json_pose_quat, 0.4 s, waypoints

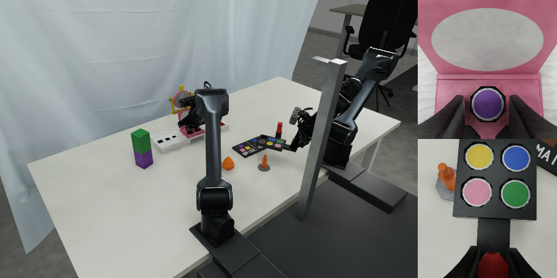R 89 -150 102, 44 22 -87, 48 -88 1, 20. L 487 47 53, 57 -1 -82, -1 -100 0, 32. Camera -481 634 722, 69 -48 -54, -58 -82 0
{"right": {"position": [0.089, -0.150, 0.102], "rotation": [0.056, -0.937, -0.241, -0.247], "gripper": 0.020}, "left": {"position": [0.487, 0.047, 0.053], "rotation": [0.002, 0.954, -0.005, 0.298], "gripper": 0.032}}

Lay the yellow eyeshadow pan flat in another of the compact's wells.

{"right": {"position": [0.084, -0.133, 0.107], "rotation": [0.092, -0.913, -0.321, -0.235], "gripper": 0.008}, "left": {"position": [0.434, 0.049, 0.098], "rotation": [-0.001, 0.963, -0.050, 0.264], "gripper": 0.031}}
